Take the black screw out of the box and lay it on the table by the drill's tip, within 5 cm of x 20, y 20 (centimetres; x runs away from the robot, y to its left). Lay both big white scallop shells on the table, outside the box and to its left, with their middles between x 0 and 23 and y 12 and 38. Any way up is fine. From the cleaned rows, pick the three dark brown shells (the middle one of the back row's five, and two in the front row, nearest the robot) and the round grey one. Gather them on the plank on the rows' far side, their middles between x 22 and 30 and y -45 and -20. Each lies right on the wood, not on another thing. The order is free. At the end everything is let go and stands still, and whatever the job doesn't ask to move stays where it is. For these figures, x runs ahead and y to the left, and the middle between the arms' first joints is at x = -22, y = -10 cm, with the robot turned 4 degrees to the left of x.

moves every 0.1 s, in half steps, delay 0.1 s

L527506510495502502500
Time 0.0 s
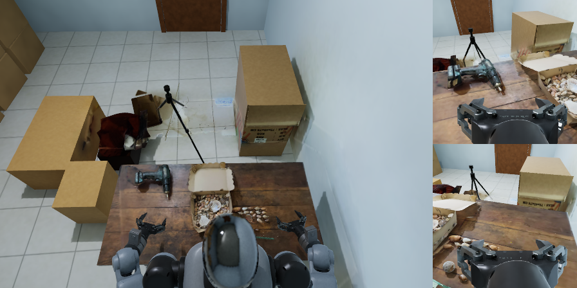C556 R589808353477557579596500528103e593762204 L426809348519557580597502476104e440774205

L556512518486502504500
L576506527486506504492e355442505
L578502528486506504492e257378523
L579522512478508507494e234362575
L562520503484508505500e322406576
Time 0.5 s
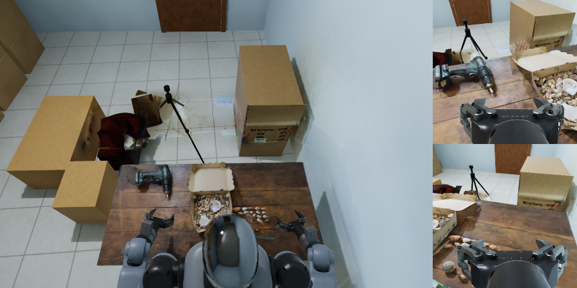C556 R589808353477557579596500528103e593762204 L440811355518566573597502475097e414765212

L562518503484508505495e359436604
L568516513484504505495
L575510521486506506500
L549504514492506503500e434478617
L545502517494506503495e456494614
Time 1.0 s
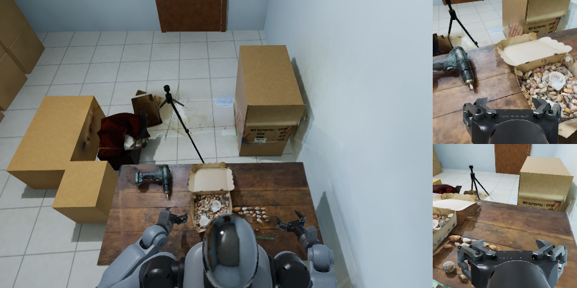C556 R589808353477557579596500528103e593762204 L454815357517575563596502471092e384754240

L558510519486504504495
L566508528486506506500
L543502525493504505500e490512613
L542502524493504505494e503514610
L555510524488504505495
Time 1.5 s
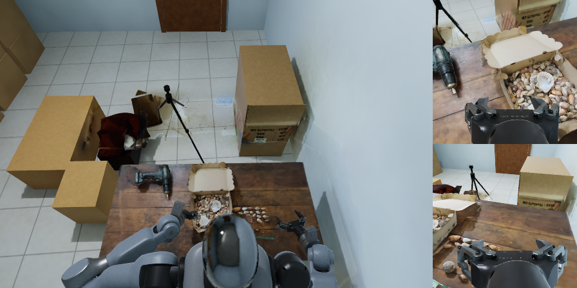C556 R589808353477557579596500528103e593762204 L468818360516583553595502468086e379758273

L567508531488504505500
L542504524494502503500
L542504524492504503494e530512584
L554512522486504506494e545518603
L566510533486504506500
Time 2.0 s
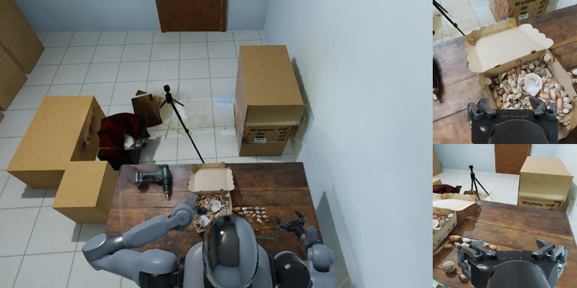C556 R589808353477557579596500528103e593762204 L482821365515589542593501464079e387765297

L540508523492500503500
L538510522491500504495
L553514519486502506495e552490591
L563512526486504504500e554476599
L533508527493502505500
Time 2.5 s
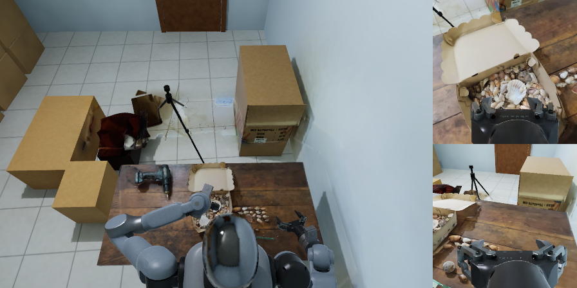C556 R589808353477557579596500528103e593762204 L496823370513594531592500462073e400768317

L519522515
L511532508496500503500e509482525
L512534502e505472530
L507522508
L506518505497500501500
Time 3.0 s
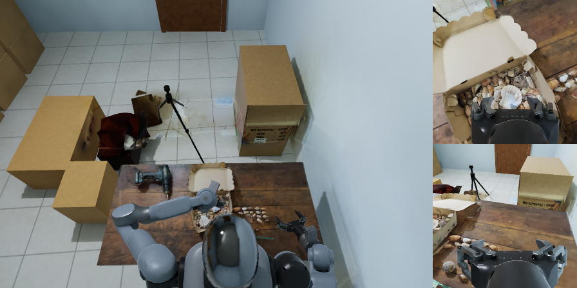C556 R589808353477557579596500528103e593762204 L500829372512595529592500461073e404763326

L506516501e504472522
L505514503e501462528
L502510505
L502512505
L505512503e506470523
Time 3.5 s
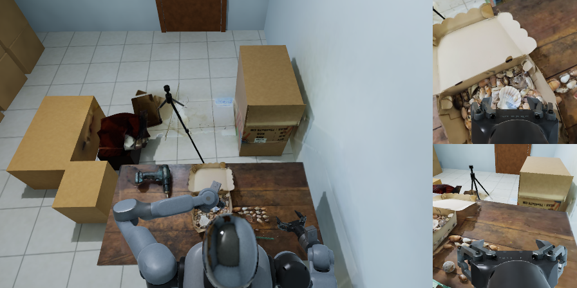C556 R589808353477557579596500528103e593762204 L502832373512595528592500461073e405758330

L504512500497500501500e504458527
L497502505
L498500504
hold
hold
